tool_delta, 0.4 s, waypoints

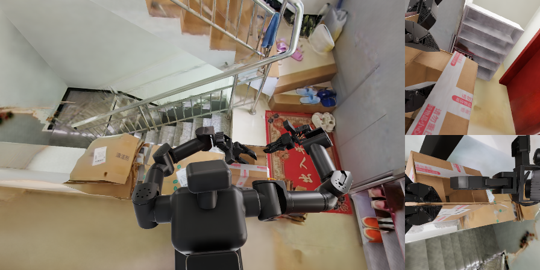R 364 1150 488, -76 63 -14, 11 34 93, 3. L 281 1177 431, 78 56 -29, -63 73 -29, 56. Camera 1450, -1 89 46, 100 1 0

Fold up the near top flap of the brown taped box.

R500502499499500500497 L534482483499500502501
